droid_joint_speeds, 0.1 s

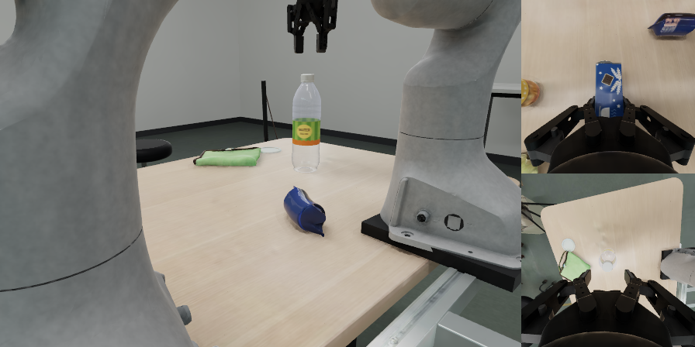R joints -13 -31 -3 -152 -2 121 37, 352 -355 283, 1 0 -100, -99 12 -1, 66. L joints 0 9 27 -154 -44 142 114, 320 369 42, 0 -41 -91, -100 3 -1, 47. Camera -239 281 256, 74 -61 -29, -64 -77 -1

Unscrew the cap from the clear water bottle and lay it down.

[0.00, 0.00, 0.00, 0.00, 0.00, 0.00, 0.00, 0.22, 0.00, 0.00, 0.00, 0.00, 0.00, 0.00, 0.00, 0.44]
